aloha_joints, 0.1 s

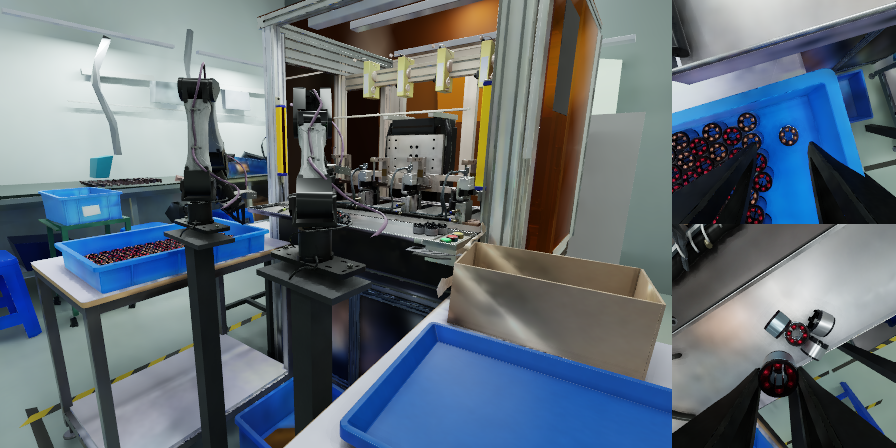R joints 47 144 137 -79 14 74, 371 112 222, 23 -11 -97, -45 -89 -1, 34. L joints 51 104 41 -13 22 61, 239 428 118, 43 -6 -90, -21 -98 -4, 48. Camera -444 -705 376, 71 67 -21, 69 -73 0
[0.889, 1.811, 0.716, -0.234, 0.377, 1.063, 0.54, 0.825, 2.514, 2.394, -1.372, 0.246, 1.289, 0.38]

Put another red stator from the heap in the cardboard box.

[0.893, 1.761, 0.753, -0.378, 0.380, 1.067, 0.54, 0.774, 2.297, 2.109, -1.313, 0.237, 1.275, 0.00]
